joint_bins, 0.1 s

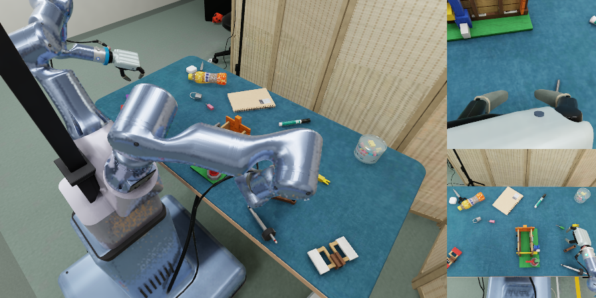R joints 32 -73 7 -98 -45 63 -5, 424 -291 112, 21 56 -80, 97 -20 12, 34, tips -6 68 134, -4 125 141, -12 86 85, -30 85 81, -49 91 78. L joints -40 -62 44 -68 79 84 -4, 341 481 142, 11 13 -98, 89 -46 4, 33, tips -8 67 135, -6 123 142, 5 86 86, 23 87 81, 41 93 79. Camera -130 -521 780, 49 47 -73, 68 -73 0

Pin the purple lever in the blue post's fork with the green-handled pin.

130 126 130 132 132 126 129 84 128 128 128 128 128 128 128 128 128 128 128 128 128 128 128 128 128 128 128 128 128 128 83 128 128 128 128 128 128 128 128 128 128 128 128 128 128 128
